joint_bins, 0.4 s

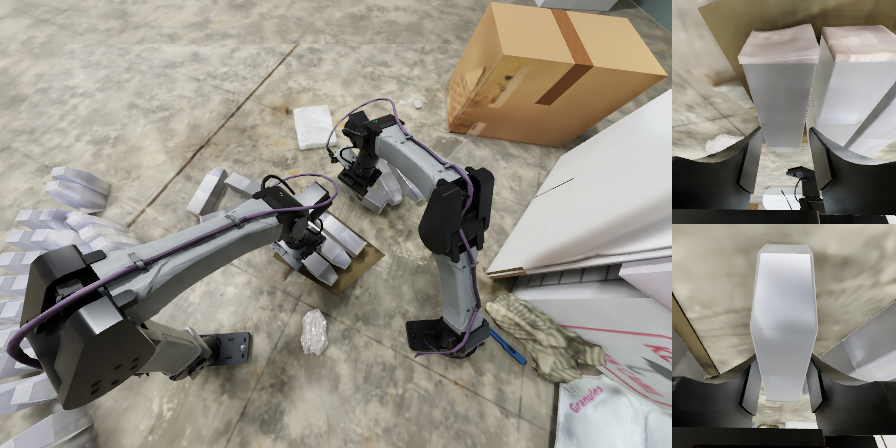R joints 22 140 124 -68 -4 -28, 435 -134 38, 7 11 -99, 77 -64 -2, 49. L joints -44 108 78 -61 0 -90, 218 45 61, -1 1 -100, 71 -70 -2, 56. Camera 96 -5 613, 37 -5 -93, -6 -100 3

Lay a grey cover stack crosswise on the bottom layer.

128 133 163 96 128 131 105 153 125 135 124 127 177 163
